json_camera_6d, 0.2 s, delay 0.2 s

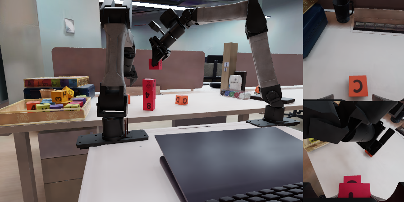R 20 -175 844, -71 60 36, 32 -18 93, 45. L -155 -89 994, -29 51 81, 93 -5 37, 74. Camera 212, 0 -98 -19
{"right": {"position": [0.020, -0.175, 0.844], "rotation": [-0.625, -0.779, 0.060, 0.319, -0.183, 0.930], "gripper": 0.045}, "left": {"position": [-0.155, -0.089, 0.994], "rotation": [-0.228, -0.857, 0.461, 0.928, -0.048, 0.369], "gripper": 0.074}}

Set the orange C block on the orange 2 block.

{"right": {"position": [0.012, -0.168, 0.843], "rotation": [-0.623, -0.781, 0.044, 0.292, -0.180, 0.939], "gripper": 0.030}, "left": {"position": [-0.157, -0.086, 0.998], "rotation": [-0.248, -0.860, 0.446, 0.922, -0.068, 0.381], "gripper": 0.074}}
